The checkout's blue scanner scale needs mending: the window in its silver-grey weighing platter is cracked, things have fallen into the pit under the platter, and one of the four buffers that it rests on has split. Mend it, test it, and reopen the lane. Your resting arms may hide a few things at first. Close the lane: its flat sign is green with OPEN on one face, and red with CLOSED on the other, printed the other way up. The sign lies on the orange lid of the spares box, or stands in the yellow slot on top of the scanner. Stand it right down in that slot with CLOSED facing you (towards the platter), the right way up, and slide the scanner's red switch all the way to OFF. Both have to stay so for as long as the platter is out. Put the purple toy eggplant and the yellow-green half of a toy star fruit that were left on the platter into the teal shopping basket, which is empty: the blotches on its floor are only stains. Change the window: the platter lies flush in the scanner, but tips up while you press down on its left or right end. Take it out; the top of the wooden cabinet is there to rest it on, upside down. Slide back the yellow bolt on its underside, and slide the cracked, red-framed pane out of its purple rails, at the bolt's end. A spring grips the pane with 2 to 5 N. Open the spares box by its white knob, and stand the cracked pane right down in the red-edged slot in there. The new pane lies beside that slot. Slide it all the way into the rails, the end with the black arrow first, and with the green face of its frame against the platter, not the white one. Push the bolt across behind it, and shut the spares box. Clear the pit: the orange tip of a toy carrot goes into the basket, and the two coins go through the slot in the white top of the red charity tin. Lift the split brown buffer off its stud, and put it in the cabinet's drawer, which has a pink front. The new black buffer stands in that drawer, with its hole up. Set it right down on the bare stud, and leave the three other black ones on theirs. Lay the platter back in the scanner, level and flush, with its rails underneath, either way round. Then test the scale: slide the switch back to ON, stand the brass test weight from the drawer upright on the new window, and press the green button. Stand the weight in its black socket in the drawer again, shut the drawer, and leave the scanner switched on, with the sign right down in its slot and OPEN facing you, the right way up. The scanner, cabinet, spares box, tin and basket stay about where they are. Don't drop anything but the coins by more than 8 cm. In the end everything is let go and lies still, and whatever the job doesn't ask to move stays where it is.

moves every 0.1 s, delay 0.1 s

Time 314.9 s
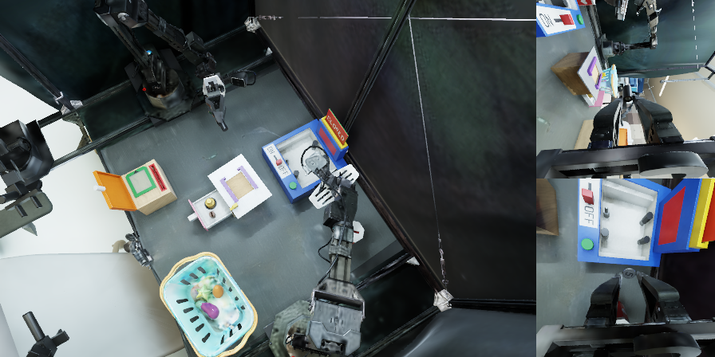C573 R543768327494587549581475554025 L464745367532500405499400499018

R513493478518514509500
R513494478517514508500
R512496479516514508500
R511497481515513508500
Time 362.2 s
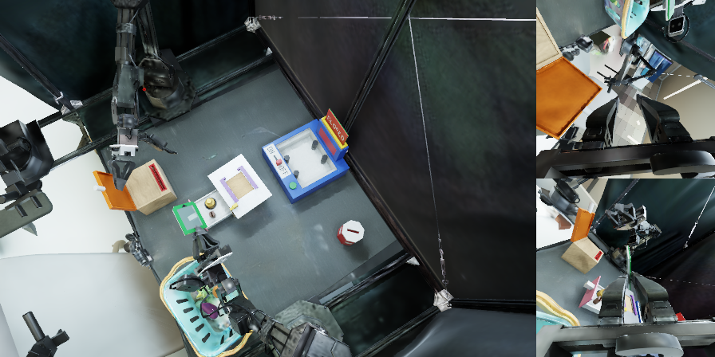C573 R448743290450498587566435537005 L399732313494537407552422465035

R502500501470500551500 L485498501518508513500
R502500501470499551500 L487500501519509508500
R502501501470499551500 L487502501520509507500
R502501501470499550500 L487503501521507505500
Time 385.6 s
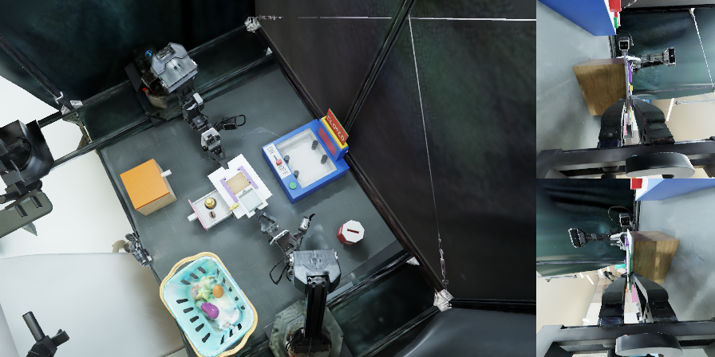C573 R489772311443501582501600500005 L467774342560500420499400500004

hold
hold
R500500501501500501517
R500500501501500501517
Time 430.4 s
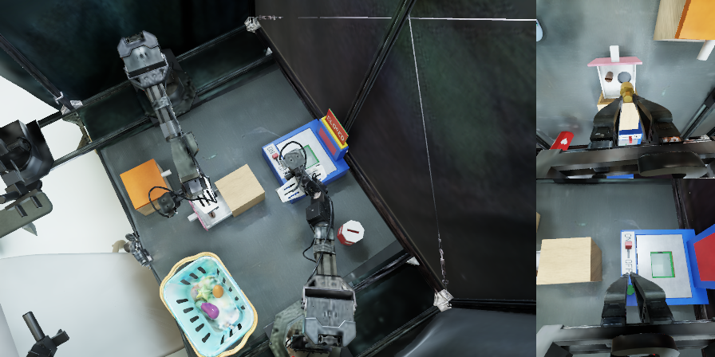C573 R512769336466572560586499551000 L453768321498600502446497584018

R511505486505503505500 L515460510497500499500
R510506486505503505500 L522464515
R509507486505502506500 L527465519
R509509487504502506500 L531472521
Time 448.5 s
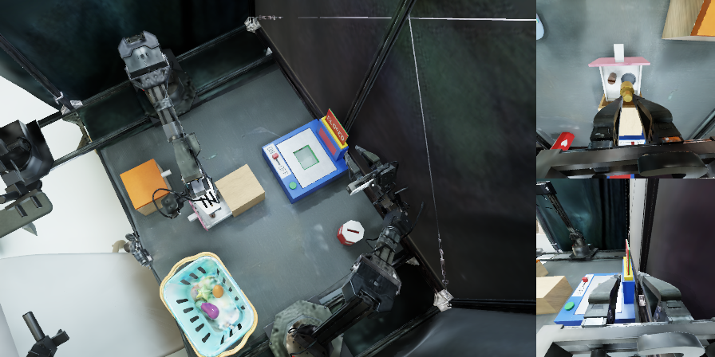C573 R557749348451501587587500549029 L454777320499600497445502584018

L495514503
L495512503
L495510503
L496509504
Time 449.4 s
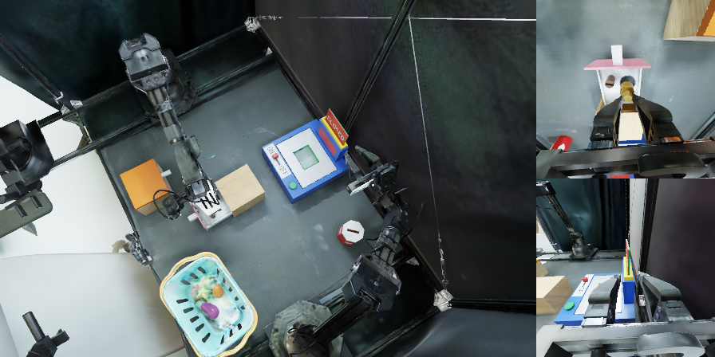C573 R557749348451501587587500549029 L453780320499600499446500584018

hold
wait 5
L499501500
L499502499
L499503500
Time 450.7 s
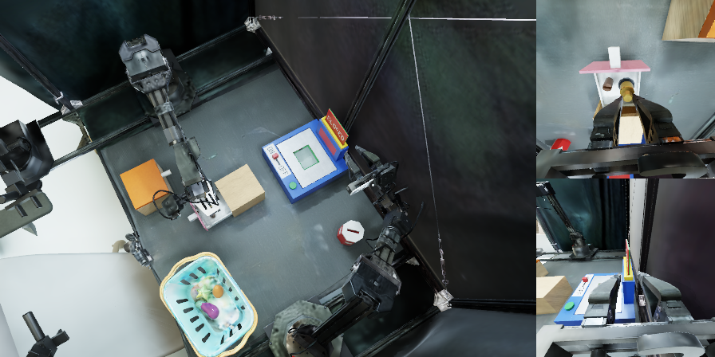C573 R557749348451501587587500549029 L452781321498600499446500584018

hold
L500501499
hold
L500502500
L500502499
L499504500
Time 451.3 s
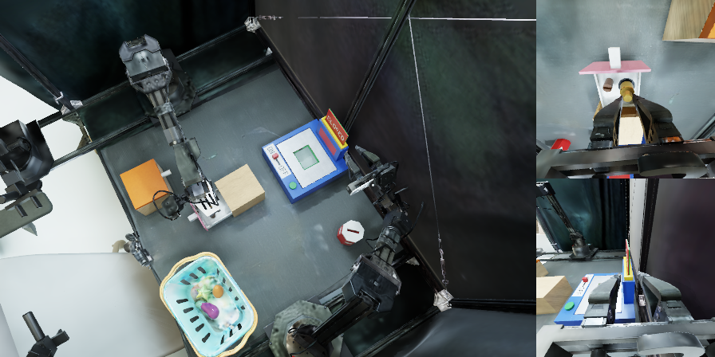C573 R557749348451501587587500549029 L452782320498600499446500584018

L499504500
L500504501
L500504500
L501504500
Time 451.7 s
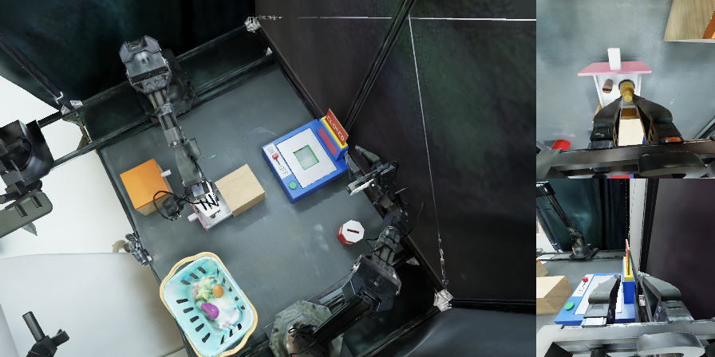C573 R557749348451501587587500549029 L452783320498600499446500584018

L500503501
L500502501
hold
hold
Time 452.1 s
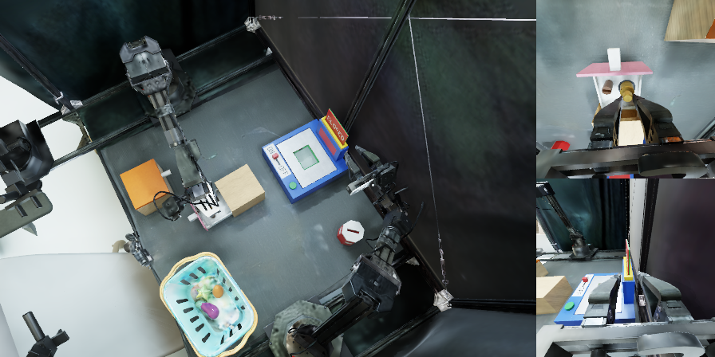C573 R557749348451501587587501549029 L452784320498600499446500584018

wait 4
L500501500
L500502500
L501502500
hold
hold
hold
L500501500500500499516
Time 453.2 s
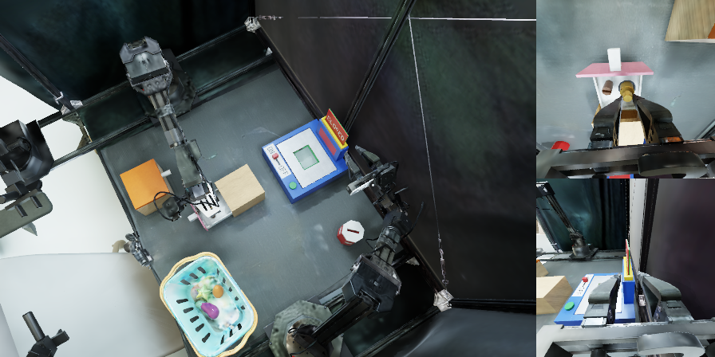C573 R557749348451501587587501549029 L452784320498600499446500584018

L500501501501500499516
L499500500500500500511
hold
hold
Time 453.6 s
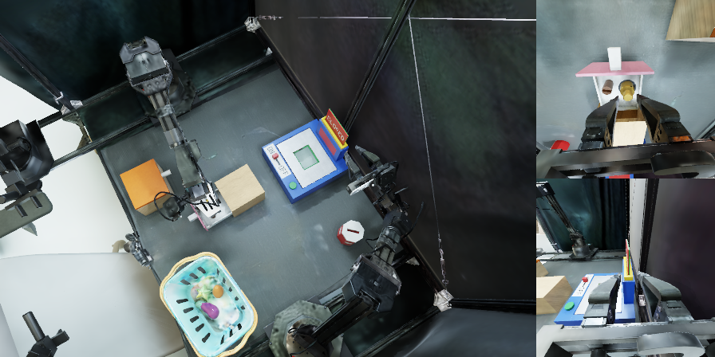C573 R557749348451501587587501549029 L452784320499600499445500584033

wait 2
L500497500
L500495500
L500486499
L501477498
L497467494499500498500
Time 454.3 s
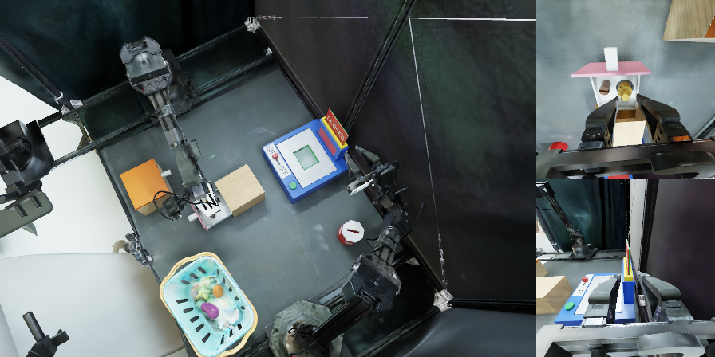C573 R557749348451501587587501549029 L452783322498600502445497584033

L493460490499500496500
L481464484501501493500
L474472481502502491500
L474479481501503492500
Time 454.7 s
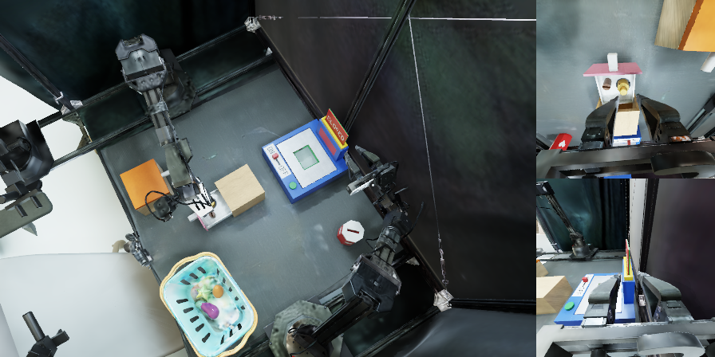C573 R557749348451501587587501549029 L447775319502600505445497583033

L478488484501502493500
L484496487502501494500
L487501489502500495500
L489501490502501495500
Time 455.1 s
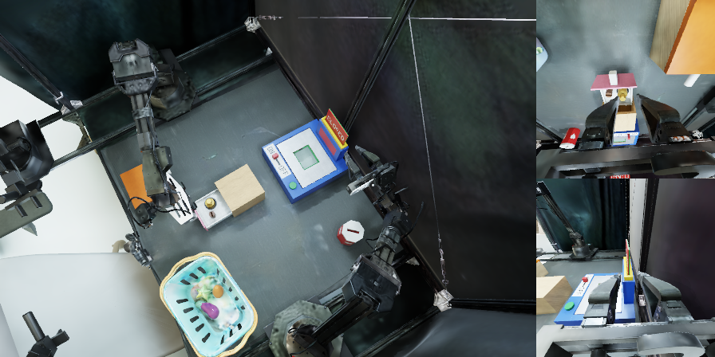C573 R557749348451501587587501549029 L438772315510599508447498585033

L492500491501500496500
L494499492500500497500
L497500493500500497494
L497502494500500497494
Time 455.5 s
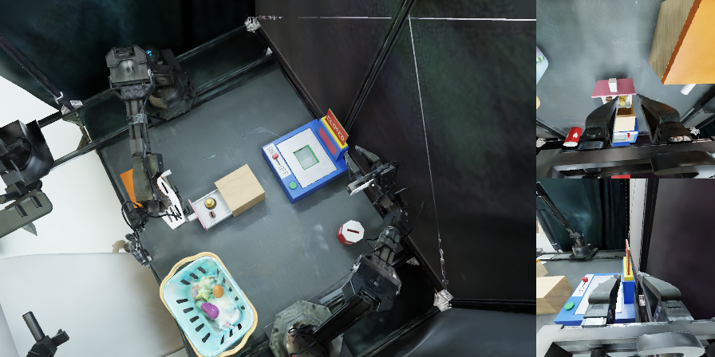C573 R557749348451501587587501549029 L435773314513599510447498585032

L497503493500500497488
L497503493500501497488
L498500494499501498488
L500498495499500499490
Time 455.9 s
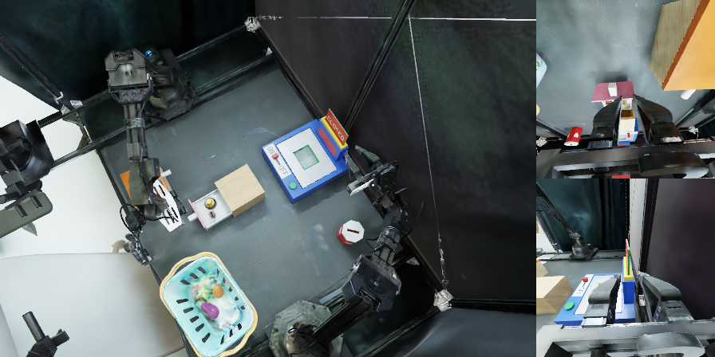C573 R557749348451501587587501549029 L433775313516598512448498586015

L502497496499499499491
L502497496499500499494
L502496496498500499495
L503497496
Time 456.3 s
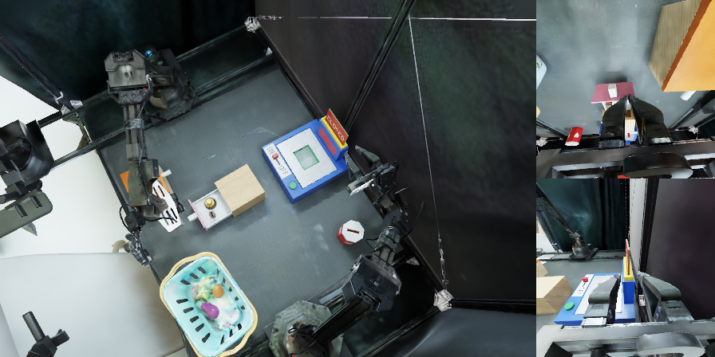C573 R557749348451501587587501549029 L433775313516598512448498585001

L501497497
L502497497
L501498499
L501499499500500500504
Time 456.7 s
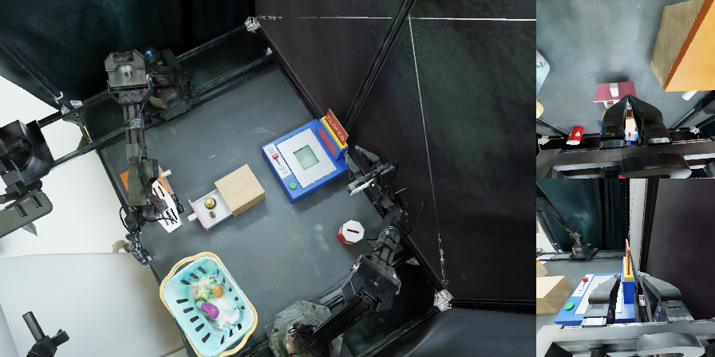C573 R557749348451501587587501549029 L433775312517598511448499585000

hold
hold
hold
hold
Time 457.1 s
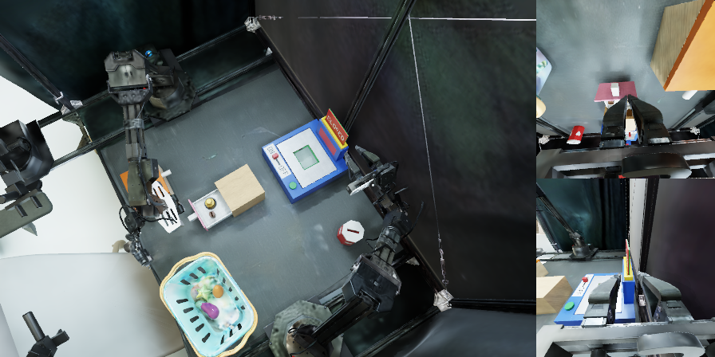C573 R557749348451501587587501549029 L434774312517598511448500585000

hold
L501504501
L501507501
L503514502
L506522505
L510521510
L515516513
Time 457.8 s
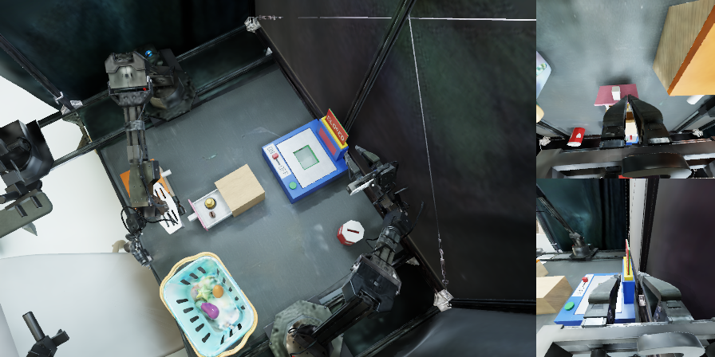C573 R557749348451501587587501549029 L434778311517598510449500586000

L521510517
L525505519
L529500521
L532497522
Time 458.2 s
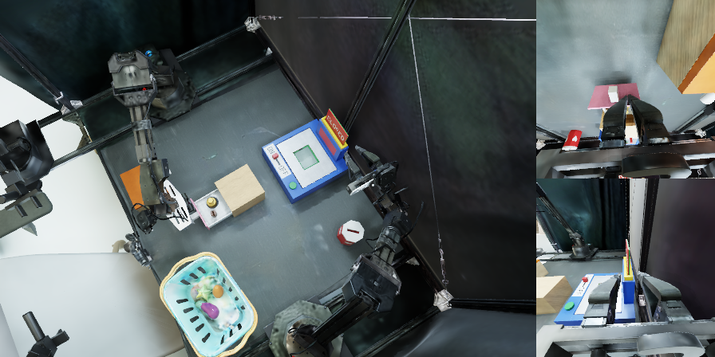C573 R557749348451501587587501549029 L441782316516598511449499586000

L532497522
L529497520
L523497518
L518497515
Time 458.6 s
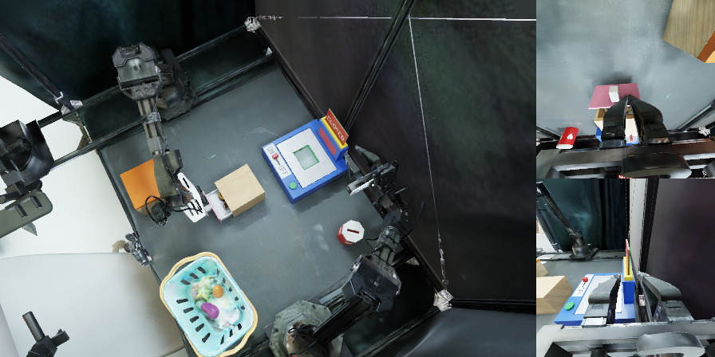C573 R557749348451501587587501549029 L449782321517598511448499586000

L515498513
L513498512
L510498510
L510498510
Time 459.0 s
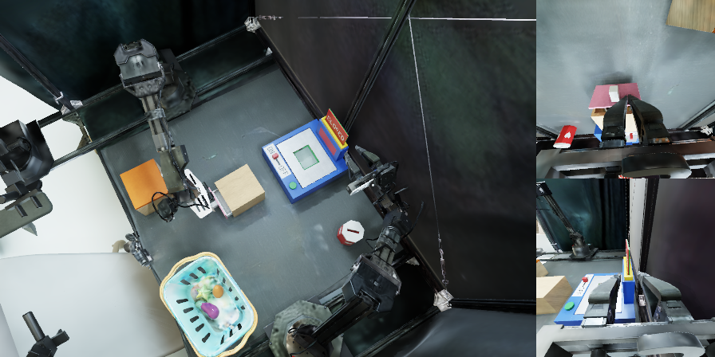C573 R557749348451501587587501549029 L454782323517598511448499586000

L510497509
L510498510
L509497509
L508498509
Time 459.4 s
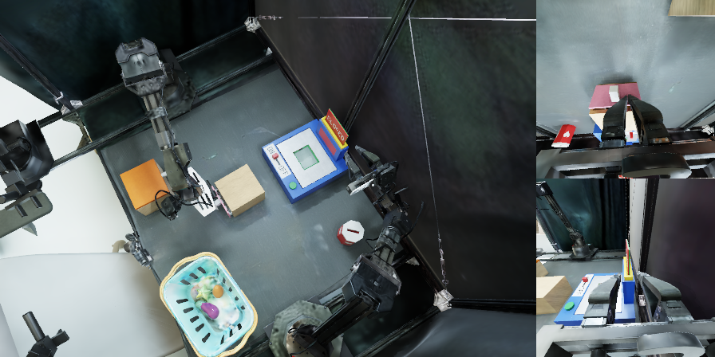C573 R557749348451501587587501549029 L456782325517598511448499586000

L506498508
L504498506
L504497506
L503498505
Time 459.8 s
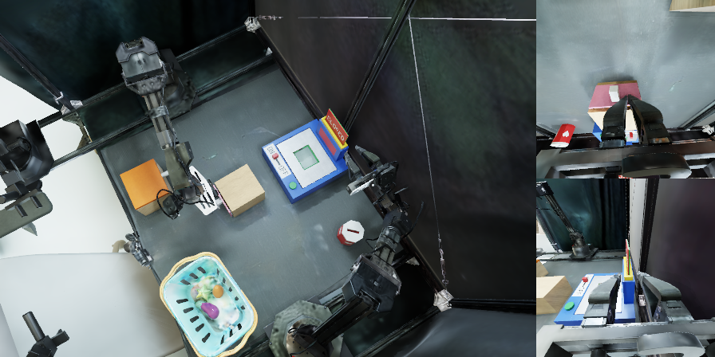C573 R557749348451501587587501549029 L457782325517598511449499586000

L503499505
L502499503
hold
hold
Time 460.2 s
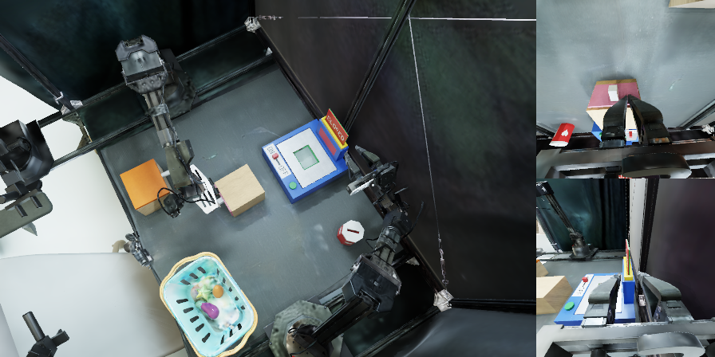C573 R557749348451501587587501549029 L457781326517598511448499586000

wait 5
R498500503 L498499499
R497500505 L496497498
R493500512 L491486495
R491499518 L486476493
R490498519 L483466497
R491497517 L479463502
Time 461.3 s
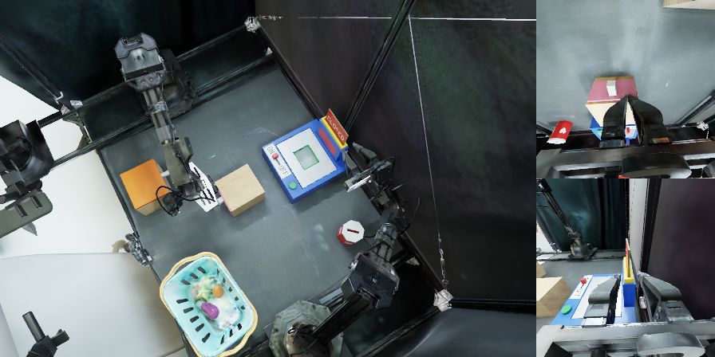C573 R554750353451501587587500549029 L457775328517598513447498584000

R495495513 L479468503
R497496511 L477474510
R497496510 L474478518
R496496510 L471478523
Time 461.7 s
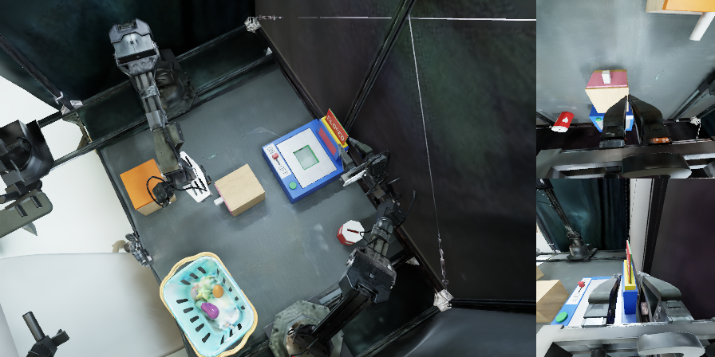C573 R553750356451501587587500549029 L452764333517598511447500584000

R496497508 L476485516
R498497506 L478487514500501501540
R499496505 L479489514500501501540
R500496505 L478489514500502501533
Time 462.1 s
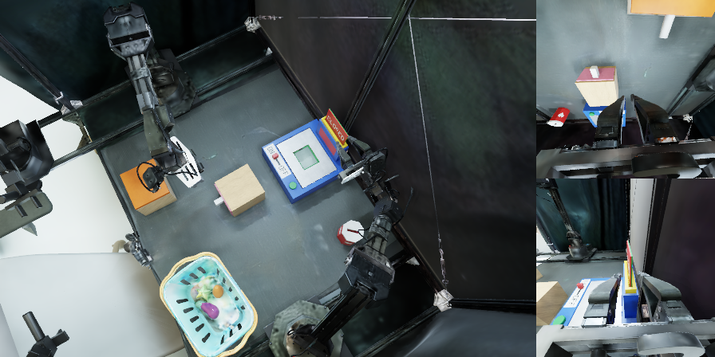C573 R552750358451502587587500549029 L447758341517598510446501584031

R500496505 L480491511501502501514
R499496504 L482494508
R499496504 L484497505
R500496503 L486498503
